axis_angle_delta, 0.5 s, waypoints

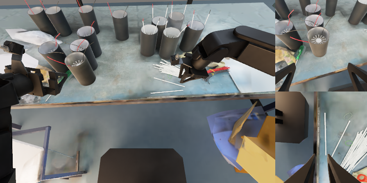R 513 -156 135, -3 29 -96, 100 7 -1, 22. L 471 318 221, 80 -16 -58, -20 -98 0, 99. Base. Camera 217 24 547, 50 1 -87, 0 -100 -1

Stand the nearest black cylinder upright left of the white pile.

right position: 0.0 0.0 0.0; rotation: 0.24 0.92 -0.30 0.1; gripper: 2.2
left position: 0.0 0.0 0.0; gripper: 9.9
base: 1.4 -0.1 0.0
